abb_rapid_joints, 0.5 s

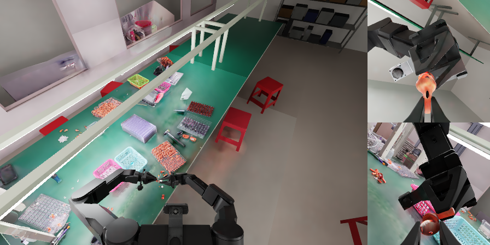R joints -37 12 61 -69 13 29 -53, 371 124 116, -20 96 20, 80 4 59, 17. L joints 52 -52 -83 76 -102 62 6, 377 158 134, -3 -98 -22, 89 8 -45, 5. Camera -76 -22 1215, 66 -1 -75, 1 -100 1
T_ROB_R: MoveAbsJ [-36.6,11.8,60.8,-68.7,13.3,29.1,-52.7], vmax, fine, tool0;
T_ROB_R: g_MoveTo 17.0;
T_ROB_L: MoveAbsJ [51.9,-52.0,-82.6,76.4,-101.5,61.5,5.8], vmax, fine, tool0;
T_ROB_L: g_MoveTo 5.2;

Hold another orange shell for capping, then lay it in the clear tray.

T_ROB_R: MoveAbsJ [-36.7,10.8,60.7,-68.2,13.1,29.1,-51.9], vmax, fine, tool0;
T_ROB_R: g_MoveTo 12.8;
T_ROB_L: MoveAbsJ [51.9,-52.0,-82.6,76.4,-101.5,61.6,5.8], vmax, fine, tool0;
T_ROB_L: g_MoveTo 0.5;
